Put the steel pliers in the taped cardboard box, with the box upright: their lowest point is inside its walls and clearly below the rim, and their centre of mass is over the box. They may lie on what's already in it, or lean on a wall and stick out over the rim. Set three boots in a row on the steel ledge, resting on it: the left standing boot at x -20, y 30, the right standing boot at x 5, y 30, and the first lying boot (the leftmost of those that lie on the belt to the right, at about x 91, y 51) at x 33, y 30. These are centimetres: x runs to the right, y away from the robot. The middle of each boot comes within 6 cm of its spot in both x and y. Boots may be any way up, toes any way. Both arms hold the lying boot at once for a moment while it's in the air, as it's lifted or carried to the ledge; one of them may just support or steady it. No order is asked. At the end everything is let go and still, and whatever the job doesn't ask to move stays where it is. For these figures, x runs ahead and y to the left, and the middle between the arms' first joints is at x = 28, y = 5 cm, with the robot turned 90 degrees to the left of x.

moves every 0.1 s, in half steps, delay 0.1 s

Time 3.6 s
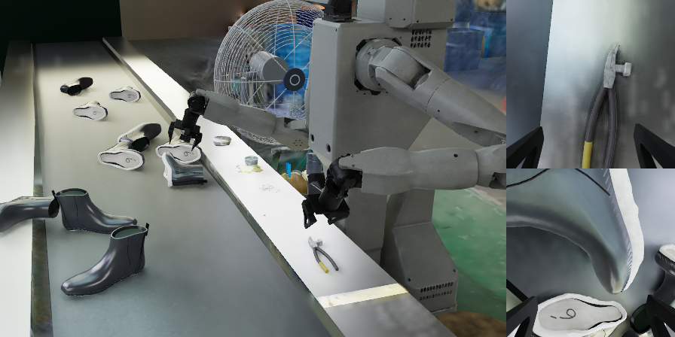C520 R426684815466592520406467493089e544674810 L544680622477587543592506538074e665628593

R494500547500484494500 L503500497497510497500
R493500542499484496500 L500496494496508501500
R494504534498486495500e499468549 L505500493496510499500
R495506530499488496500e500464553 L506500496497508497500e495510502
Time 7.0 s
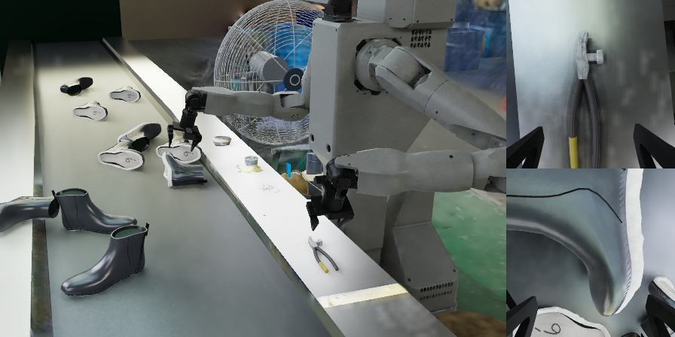C520 R425686811471595508407474474089e542653839 L550682623492590542597499522074e663630592

R503500480500502500500e492474523
R500492489
R499492496
R503498491
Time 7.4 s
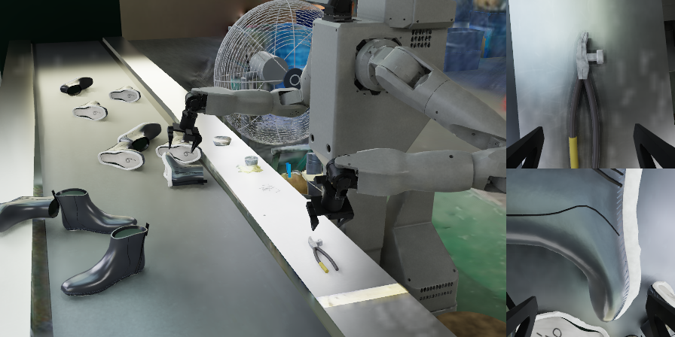C520 R426686808472596508407474475089e541650842 L550682623492590542597499522074e663630592

R503502491e497484514
R502502494e497484514
hold
R499496504
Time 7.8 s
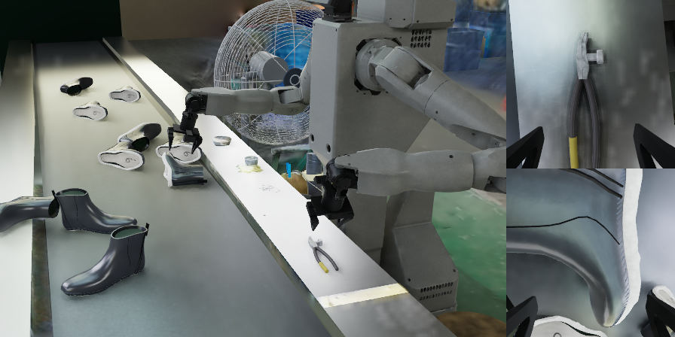C520 R426686806472596507407474475089e540649843 L550682623492590542597499522074e663630592

hold
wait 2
R494510500501496492500 L497512501
R485518501503492486500 L497526503
R466528505506488477500 L494548506500502500500
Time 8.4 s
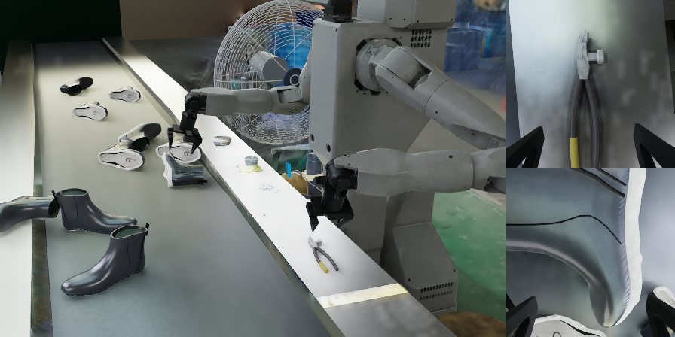C520 R426688806475596508406478473089e539648843 L550683623492590542598499522074e662631592

R454530509508486471500e410462491 L489560507
R455544512507488475500e421466490 L488564509498502499500
R463558519507490479500e436476488 L488562510
R470564523505494485500e454490481 L489560513e485528512
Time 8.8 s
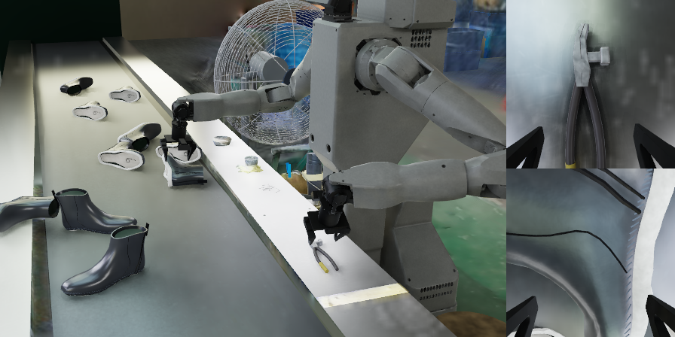C520 R422696805488599509407492465089e529645841 L549694625493591542598498521074e660633592

R479546516502500494500 L490546511
R487532508 L489534513
R494522500 L493518508
R497512497e492490505 L495506502
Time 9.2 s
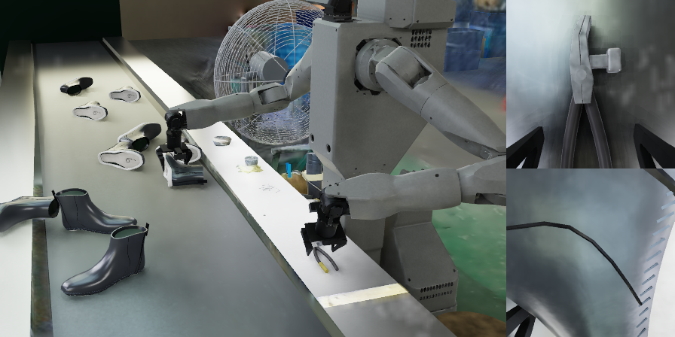C520 R419707809495599512407500463089e523644839 L547704628493591541598498520074e658637594

R496502499500498500460e493486508 L498500499501500503460
R494492504500500500460 L499500502501500503460
R490492503499500502460 L501502503500500500460
R494494500499500502460 L501504503500500500463
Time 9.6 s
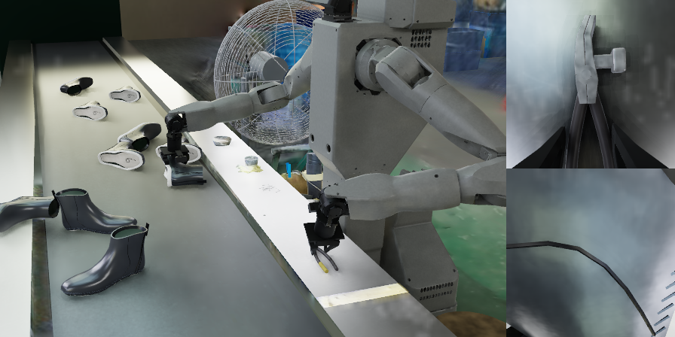C520 R420709809496599513408502462059e523644839 L547704628492591541598500520037e657638594

R494494500499500502460 L499502502500500500465
R494494500499500502460 L501502503500500500465
R494496498 L501502503500500500465
R493474495497500509490 L501492503
R492450493494500517490 L499480502
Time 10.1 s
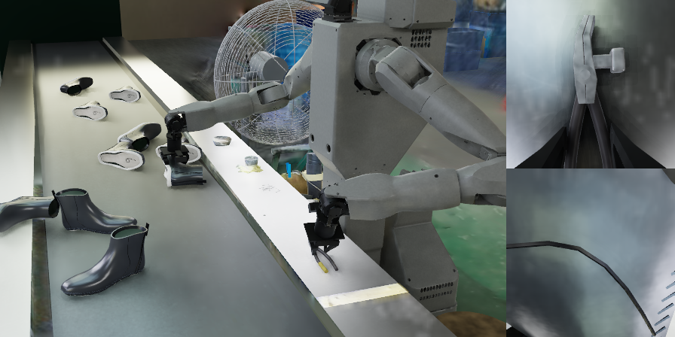C520 R419709809495599512407500462058e523643840 L547704628492591541598500520036e657637594

R484432473491500524490 L499452502
R475426457492500529490 L499428504
R467430437490498535490e509492512 L497416509
R473436428488498532490e507500505 L496416516
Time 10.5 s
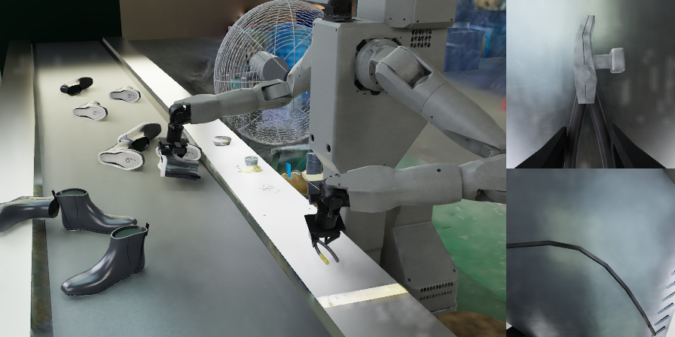C520 R414697802477597506409481464058e526642843 L546696628492591541598500521036e658635593

R477444441490498528490 L498430518
R474446448490500526490 L498444516
R482464468494500517490 L499466508
R493480483497498508490 L499480504
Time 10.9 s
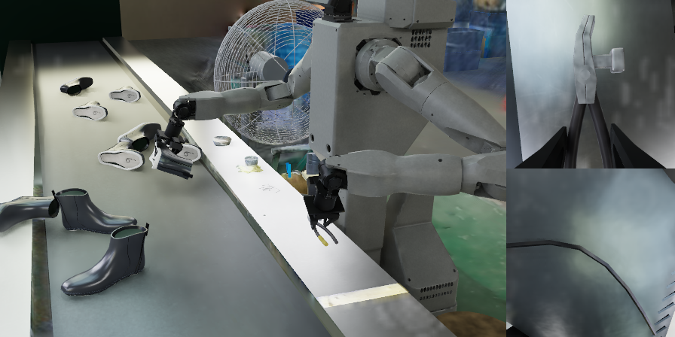C520 R410688790460592499414462465058e527643842 L546685631492591541598500520036e657633590

R495486496 L500490500e497488490
R494486498 L500490500e497488490
R494486498 L502490501
R494486498 L500492500
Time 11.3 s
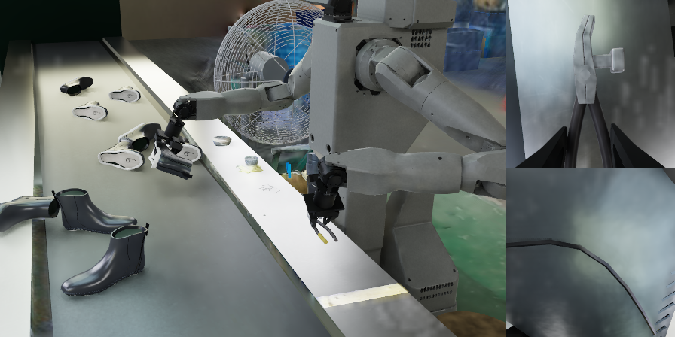C520 R410688789459591498414461466058e527644842 L545683631492591541598500520036e657632589

R494486498 L501494503
R496488501 L501496503
R495490502
R497494503
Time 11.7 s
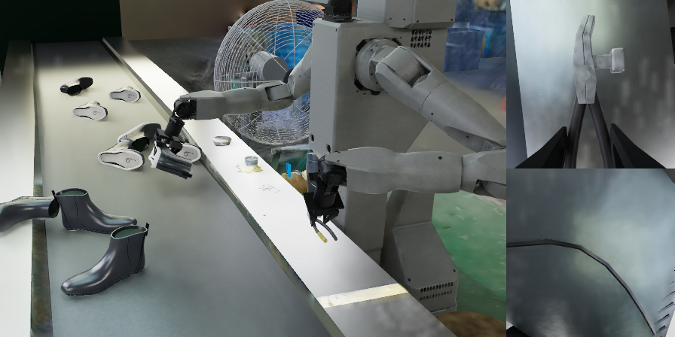C520 R410687789459591498415461465058e527643842 L545683631492591541598500520036e656632589

hold
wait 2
R502500494499500497490 L493498512506502496490
R504498489 L486496527511504493490
R508494473495496496490 L472488543516506491490
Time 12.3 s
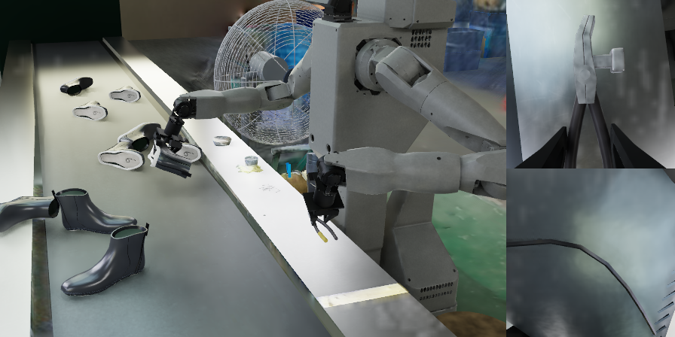C520 R409686789458591498415460465058e527643842 L546683634495589544598496519036e655632588

R511492459492494493490 L457482548517508487490
R513492452491492490490 L453480560523510483490e403534473
R514490450490492492490 L446478572526512480490e389544479
R514488450490492492490 L442476583532512477490e376552485
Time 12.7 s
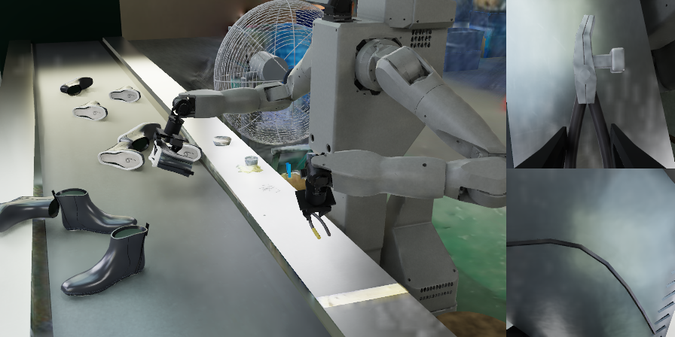C520 R411685784462592494415462464058e525644841 L543682640502585552598488515036e647636586

R514490450490492492490 L436474594535514474490e362562493
R515490448488492491490 L431472609538516471490e351568501
R515488448489492490490 L429470619539518469490e340572508
R514490450491492490490 L426468628539518467490e331572513
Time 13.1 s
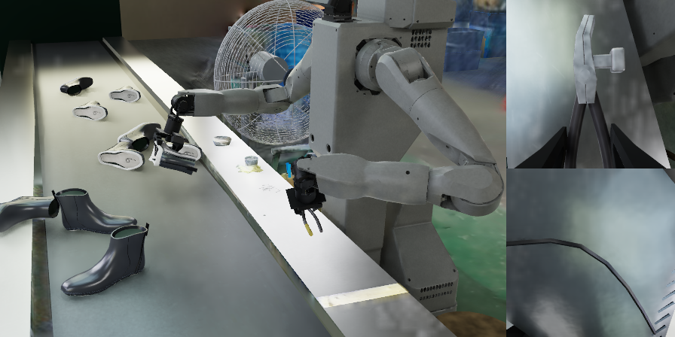C520 R414682774468593485415464462058e523646837 L539681649512578561597478509036e635641585

R512488449490492492490 L425466637539520467490e325570520
R515488448490492492490 L424466645538520467490e321568524
R513494464494494494490 L434468623531518473490e342546513
R511494464492494493490 L435468625529518474490e341542517
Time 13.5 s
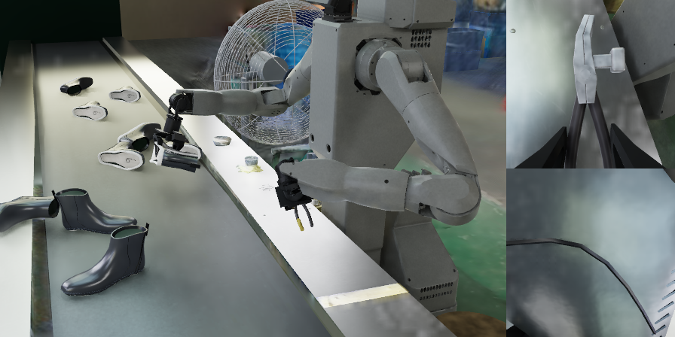C520 R416680766473594479415466460058e521648834 L534680659521570568595469503036e625647586

R514494461491492490490 L438472629525518473490e341538521
R517492449489492490490e481498487 L440474631520518473490e343536528
R515490448490492492490e481496489 L443476633517518476490e345534533
R515490448491492490490 L448478632514516478490e350530537
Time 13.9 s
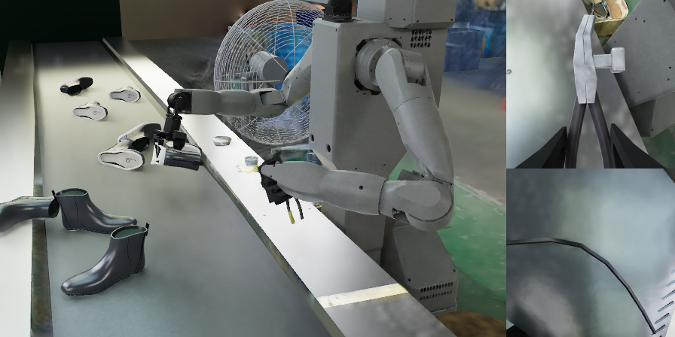C520 R419679757479594472415468457058e518648832 L528679674533559574591458493035e608653589

R510484455490492492490 L451480629509514480490e358524540
R513486447488492491490 L454484622506512483490e368520542
R517492447489492490490e479498486 L459486613503512486490e381514542
R522494446490492488490e479494488 L466488600502510490490e394510540
